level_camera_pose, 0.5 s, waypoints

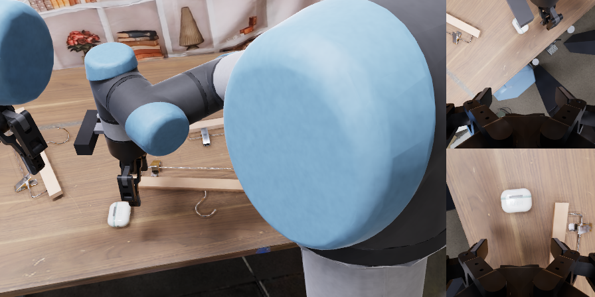R -168 621 516, 0 100 0, 2 0 100, 85. L -292 405 390, 1 100 0, 87 -1 -50, 85. Camera 726, 0 71 71, 100 0 0
R458655379500600500502500600085 L427601347501600500587499450085

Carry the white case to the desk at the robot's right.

R447667378501600500494500600085
